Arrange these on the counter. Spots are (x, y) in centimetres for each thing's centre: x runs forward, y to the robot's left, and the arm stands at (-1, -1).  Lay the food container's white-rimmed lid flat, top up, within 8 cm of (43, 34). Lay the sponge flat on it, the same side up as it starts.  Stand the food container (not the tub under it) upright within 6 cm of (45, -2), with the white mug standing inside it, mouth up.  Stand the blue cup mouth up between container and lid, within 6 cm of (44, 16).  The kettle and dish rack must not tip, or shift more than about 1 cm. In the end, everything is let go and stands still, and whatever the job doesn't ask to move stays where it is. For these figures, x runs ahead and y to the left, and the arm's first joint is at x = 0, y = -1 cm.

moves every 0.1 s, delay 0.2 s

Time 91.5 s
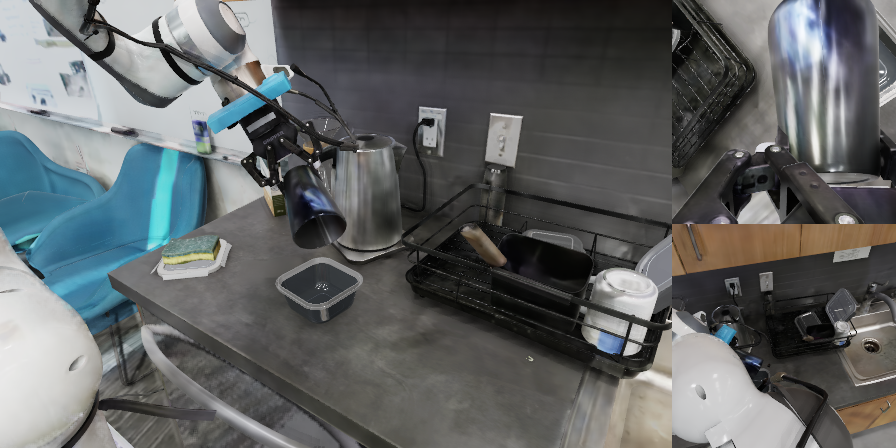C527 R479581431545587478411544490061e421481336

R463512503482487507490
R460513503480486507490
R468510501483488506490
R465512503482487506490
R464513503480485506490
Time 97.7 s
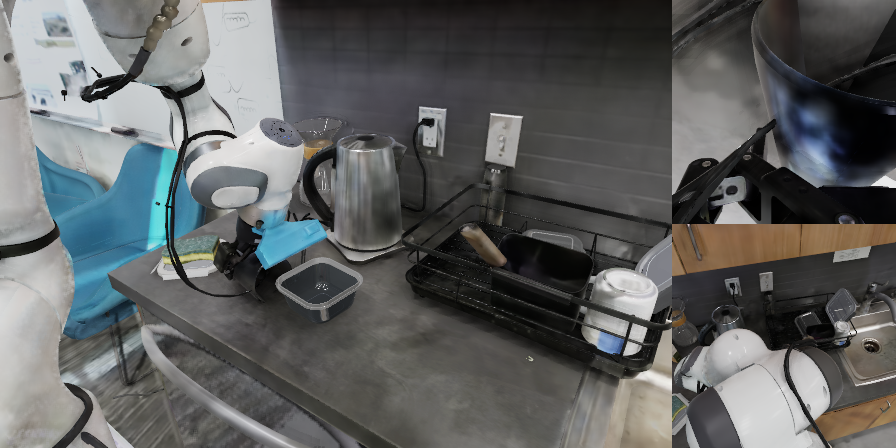C527 R445627443467589531430499428088e441486348

R499497500
R501497500
R502497499
R503498499
R504498498
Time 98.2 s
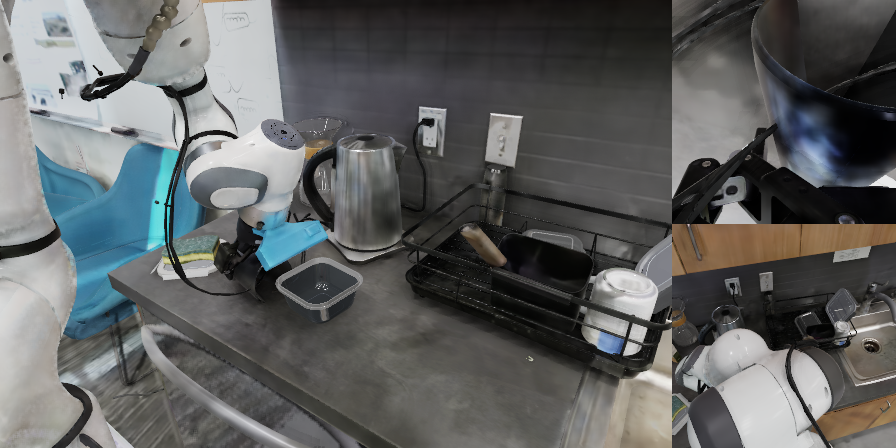C527 R444626443467589532430499428088e441486348

R504498498
R503498498
R501499498
R500499498
hold
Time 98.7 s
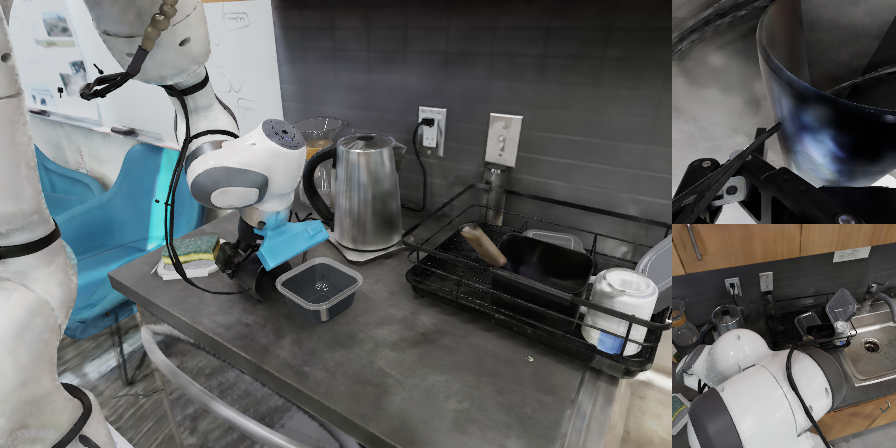C527 R445626443467589533430500429088e441486347

hold
hold
hold
hold
hold
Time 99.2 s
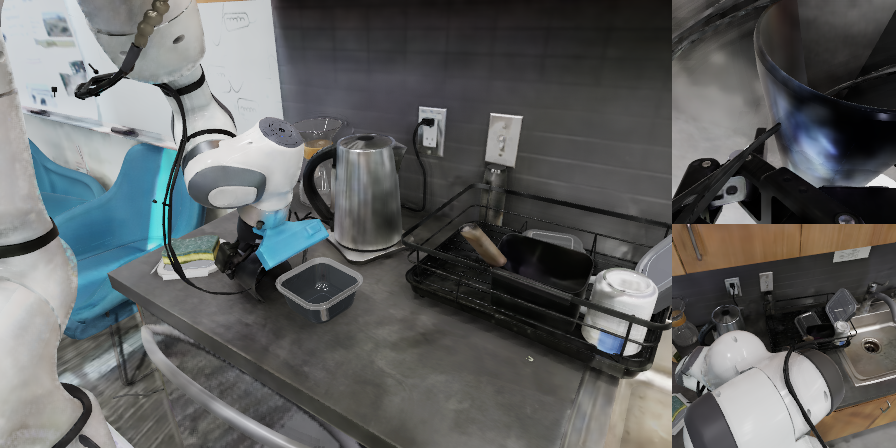C527 R445626443468589532430501429088e440485347

R499500501500501501460
R499500501500501501460
R499500501500500501460
R499500501500500501460
R499500501500500501460
R499500501500500501460
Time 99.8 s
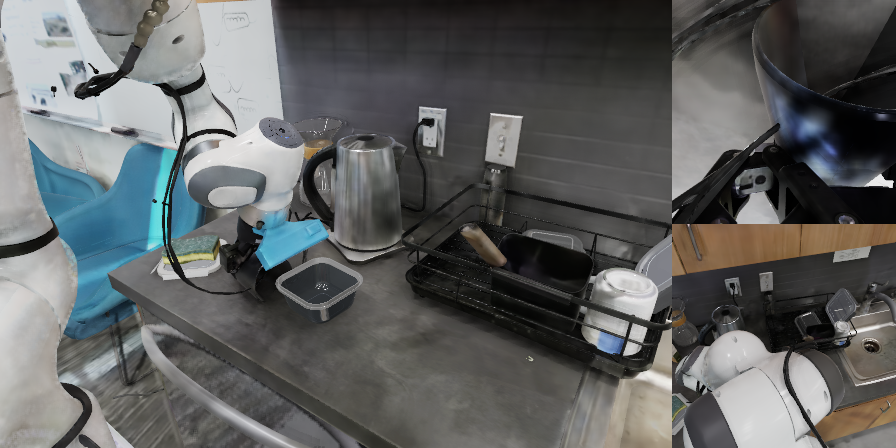C527 R445626443468589532429500429062e439485347

R500493500495500495460
R500486500489500489490
R502481499484500484490
R503478498481500480490
R505479498481500479490
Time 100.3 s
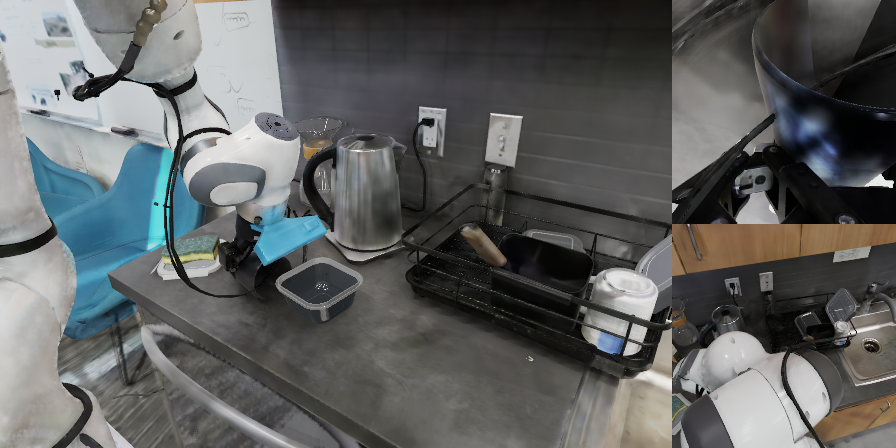C527 R445625443472592527429499429063e438485347

R509481498482500479490
R512485498482500479490
R514489499482500480490
R514491501482500480490
R513494504483500481490
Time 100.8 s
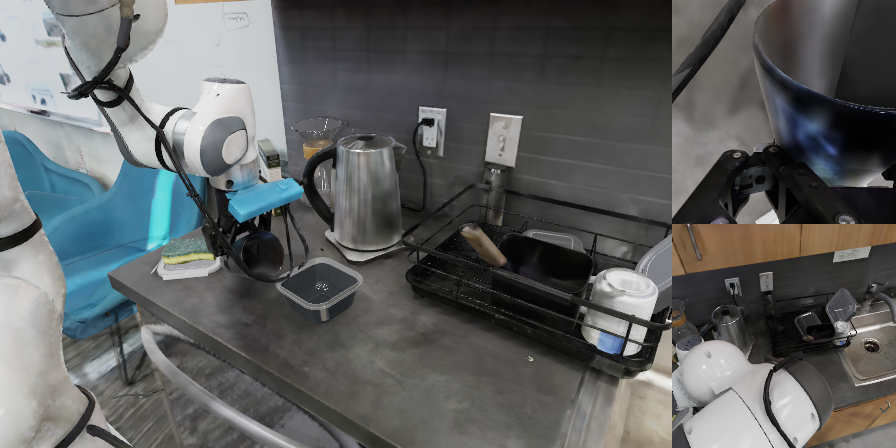C527 R444619440496600502430499429063e430483346

R511498507483500482490
R510502509483500483490
R510506510482501483490
R511508511482501483490
R512510512482501483490
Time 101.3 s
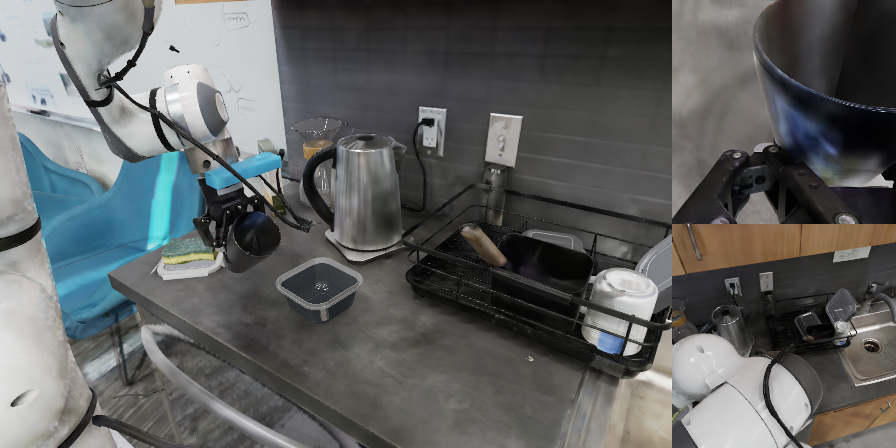C527 R447615437520596481430501429063e432484349

R512511512482500482490
R513511512482500481490
R513511512482500481490
R514511512482500480490
R514511512482500480490
